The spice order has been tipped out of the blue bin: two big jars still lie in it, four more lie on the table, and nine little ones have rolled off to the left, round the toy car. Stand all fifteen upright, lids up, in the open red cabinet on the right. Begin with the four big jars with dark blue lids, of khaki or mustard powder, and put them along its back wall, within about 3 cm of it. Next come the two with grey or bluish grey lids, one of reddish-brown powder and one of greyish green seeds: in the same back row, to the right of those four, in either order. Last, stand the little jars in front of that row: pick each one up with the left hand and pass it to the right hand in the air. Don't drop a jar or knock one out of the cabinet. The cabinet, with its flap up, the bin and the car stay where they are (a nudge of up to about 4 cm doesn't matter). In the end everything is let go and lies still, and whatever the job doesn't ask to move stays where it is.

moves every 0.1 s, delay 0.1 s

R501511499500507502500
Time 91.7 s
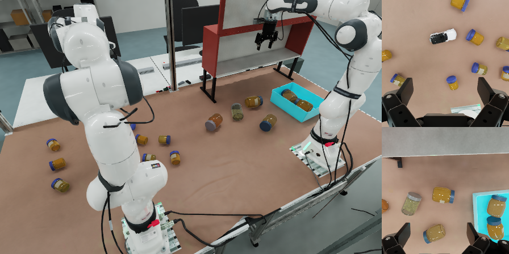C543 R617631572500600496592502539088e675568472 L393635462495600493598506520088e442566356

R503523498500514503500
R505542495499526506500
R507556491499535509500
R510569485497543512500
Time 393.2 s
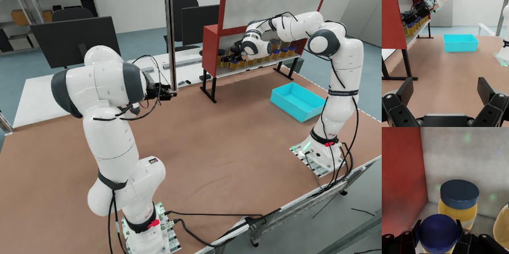C543 R558658600438547563571500570056e652579483 L478651487587520545546500411088e442568362

hold
hold
hold
hold
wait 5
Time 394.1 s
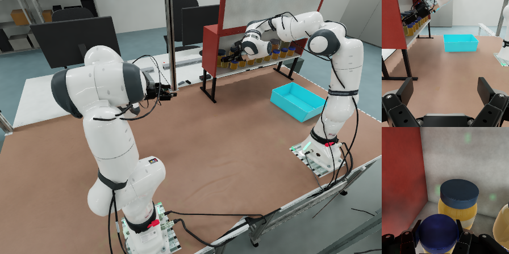C543 R558658600438547563571500570056e652579483 L478651487587520545546500411088e442568362

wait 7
R495502498
R490503496
R486507494
R484510493
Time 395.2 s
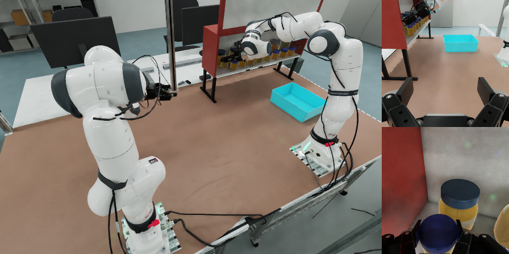C543 R557659600438547563571500570056e651580484 L478651487587519545546499411088e442568362

R488513495
R493514497
R497512500
R499510502
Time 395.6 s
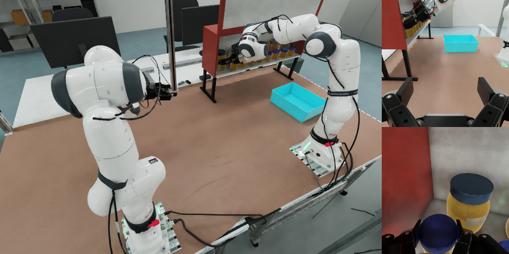C543 R554663598438548562571501570056e648581484 L478651488587519545546500411088e442568362

R499507502
R499505502e491502493
R499503501e492501492
R499503499
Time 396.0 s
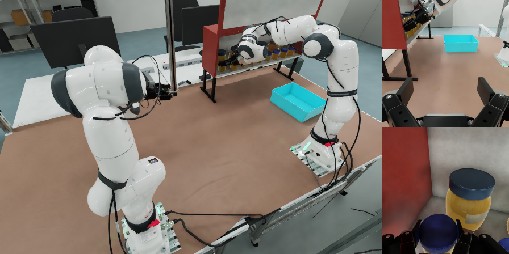C543 R554665599439548563571499570056e646582484 L478651488587519545546499411088e442568363

R499503497
R500503497
R501503498
R501503498
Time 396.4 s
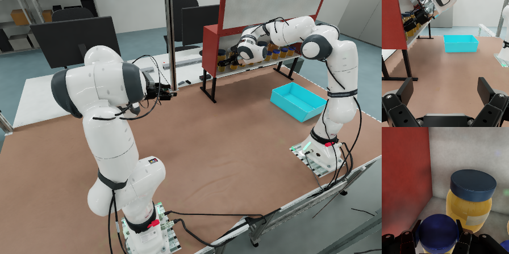C543 R553665599438547563571499570056e645583483 L478651488587519545546499411088e442568363

R502503497499501501514
R502503497499501501514
R504500494499500500514
R507498491500500500511
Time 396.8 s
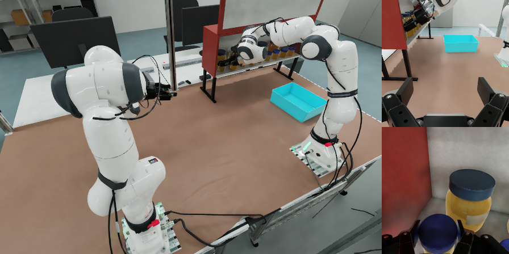C543 R553666599439547563572501569070e645583482 L478651488587519545546499411088e442568363

R513490485
R519481480
R533471473501499500518
R546463468500498500518
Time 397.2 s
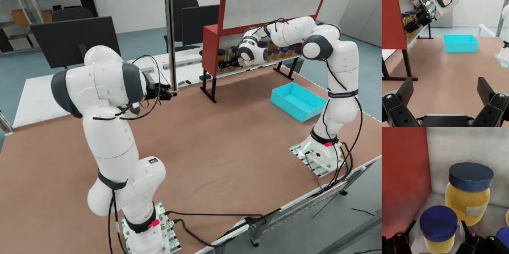C543 R556666596440548564573501569070e648580479 L478651488587519545546499411088e442568363

R565459469498498500518
R579458471497498499500e575460465
R586459474495499500500
R586461474495499500500
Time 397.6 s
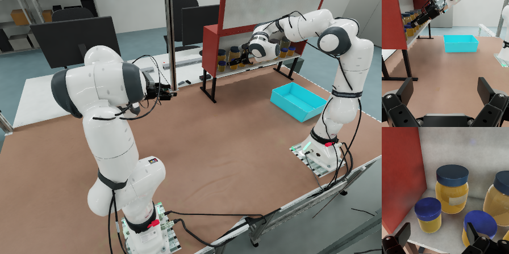C543 R576658592440550562574503568088e662572473 L478651488587519545546499411088e442568363

R585461472495500501500
R585461471495500501500
R584458469496502502500
R586456469497504503500e592497443
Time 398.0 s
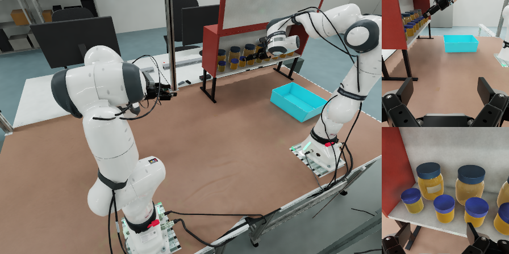C543 R600650588442555560576509565088e682566462 L478651488587519545546499411088e442568363

R585454468499507502500e580503429
R583452466500509501500
R583450464501512498500
R582450462502513494500
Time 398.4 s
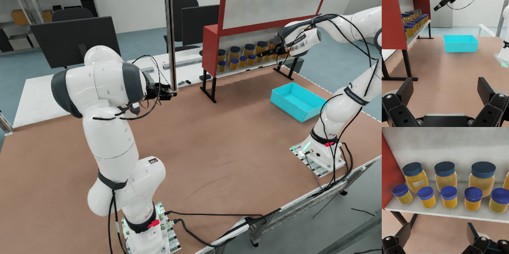C543 R622642582446557562580514558088e697566447 L478651488587519545546499411088e442568363

R578453464504515490500
R574457465505515487500
R561464470505514487500
R550469474505512487500
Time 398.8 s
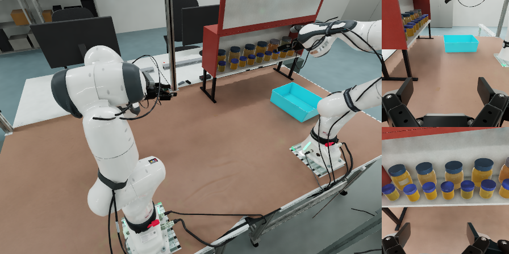C543 R646630573460561568589510544088e694572419 L478651488587519545546500411088e442568363

R532477482505509490500
R519484489504505492500
R510489494504503493500
R506490498503502494500
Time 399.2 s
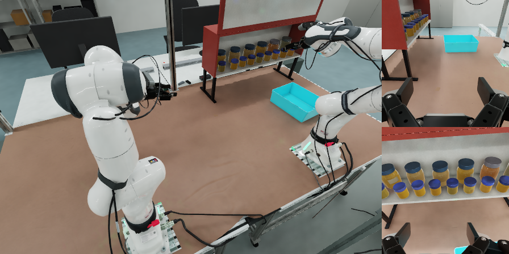C543 R653627568466562571592506539088e688577407 L478651488587519545546500411088e442568363

R505490499503502494500
R505488500504502494500
R504488500504501495500
R503489500503501496500
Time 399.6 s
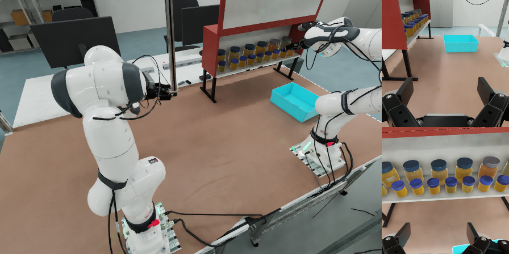C543 R653627568468562571592504538088e688577407 L478651488587519545546500411088e442568363

R502492500502501498500
R501496500
hold
hold
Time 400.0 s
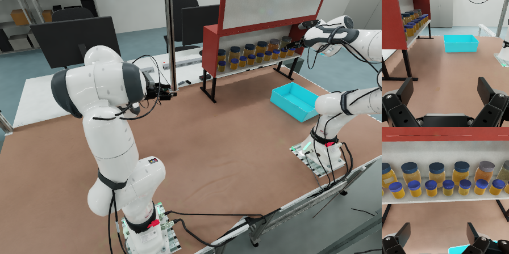C543 R654624568471561573593500537088e686578405 L478651488587519545546500411088e442568363

R500502501
R500502501
R500502501
R500502501
R500502501
R500502501
R500502501
R500502501
R500502501
R500502501
R500501501
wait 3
R498500501
R498499501
R498499501
R498498501
R498498501
R498498501
R498498501
hold
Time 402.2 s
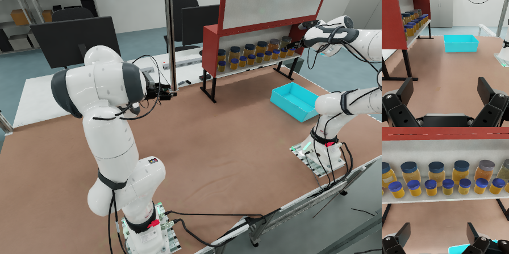C543 R654625568471562573593501537088e686578405 L478651488587519545546500411088e442568363

hold
hold
hold
hold
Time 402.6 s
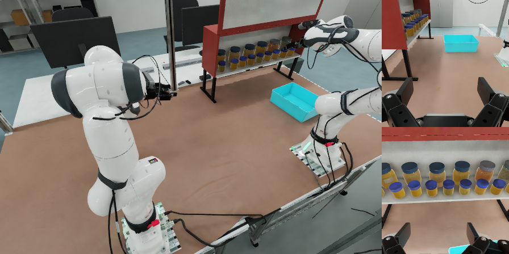C543 R654625568470562573593501537088e686578405 L478651488587519545546500411088e442568363

hold
hold
hold
hold
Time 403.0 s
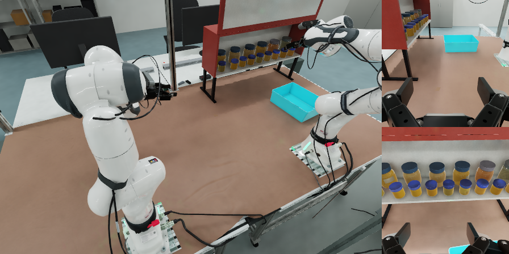C543 R654625568470562573593501537088e686578405 L478651488587519545546500411088e442568363

done
